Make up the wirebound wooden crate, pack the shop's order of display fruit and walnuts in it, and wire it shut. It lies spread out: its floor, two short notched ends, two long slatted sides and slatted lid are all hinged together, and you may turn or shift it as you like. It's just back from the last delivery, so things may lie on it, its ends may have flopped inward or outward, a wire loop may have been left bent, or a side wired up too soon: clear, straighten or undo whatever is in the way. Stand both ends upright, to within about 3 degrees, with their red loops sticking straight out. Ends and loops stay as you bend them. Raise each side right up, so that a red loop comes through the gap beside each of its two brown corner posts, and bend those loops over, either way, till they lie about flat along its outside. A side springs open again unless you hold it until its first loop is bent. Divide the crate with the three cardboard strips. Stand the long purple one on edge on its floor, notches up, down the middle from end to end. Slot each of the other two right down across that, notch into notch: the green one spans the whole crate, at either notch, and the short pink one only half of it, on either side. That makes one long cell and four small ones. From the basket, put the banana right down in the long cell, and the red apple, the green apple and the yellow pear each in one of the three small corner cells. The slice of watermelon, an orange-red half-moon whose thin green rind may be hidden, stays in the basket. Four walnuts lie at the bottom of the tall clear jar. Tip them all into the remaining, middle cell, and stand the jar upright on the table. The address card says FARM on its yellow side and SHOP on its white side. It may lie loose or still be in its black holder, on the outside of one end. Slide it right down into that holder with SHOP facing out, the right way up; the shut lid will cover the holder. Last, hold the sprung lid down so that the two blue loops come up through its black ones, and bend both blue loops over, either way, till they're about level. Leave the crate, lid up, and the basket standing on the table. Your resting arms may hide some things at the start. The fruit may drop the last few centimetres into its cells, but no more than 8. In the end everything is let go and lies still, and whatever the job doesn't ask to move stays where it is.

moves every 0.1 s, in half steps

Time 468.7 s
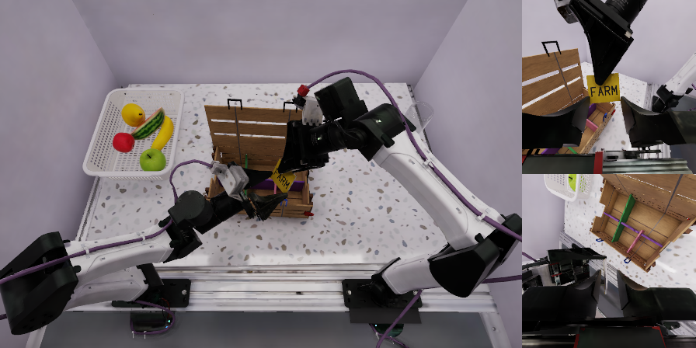C560 R517650339439575526578552535032 L513654332585484550549490414063

R494500500
R496498501
R497498503
R496498501
R497500503
R497500503
R497500503
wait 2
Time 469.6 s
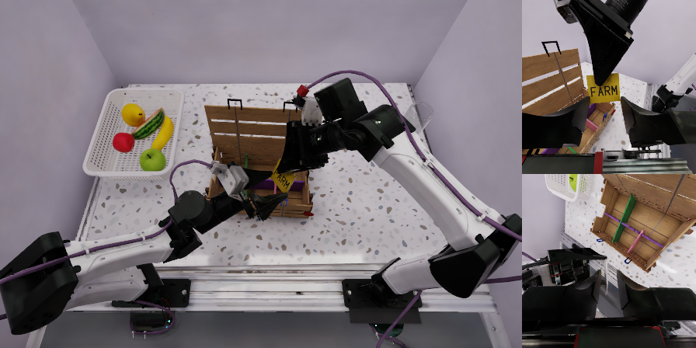C560 R517650339438574526578552535032 L513654332585484550549490414063

R497498500500500503487
R497496500501500502487
R499492498500500500490
R499488498502500499500
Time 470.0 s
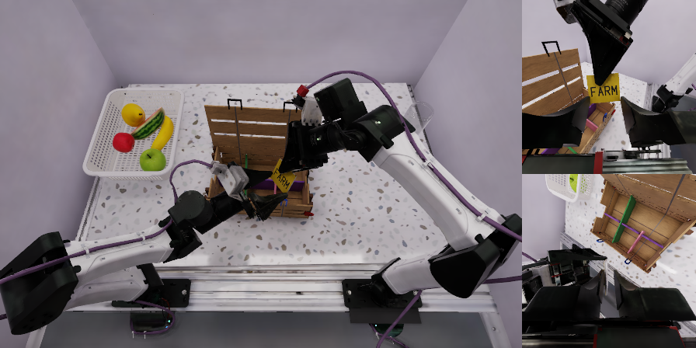C560 R517651340438574526578552535020 L513654332585484550549490414063

R497484497502500496500
R499480498
R500480500503502495500
R503488500500502494500
